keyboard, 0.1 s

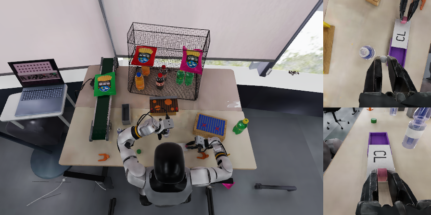R 178 1086 371, -91 42 -3, -4 -1 100, 14. L 44 975 417, 50 86 13, 20 3 -98, 9. Camera 1126, 2 86 51, 100 -2 0

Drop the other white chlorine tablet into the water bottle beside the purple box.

R> x14 L> a1 f4 w4 q1 x9
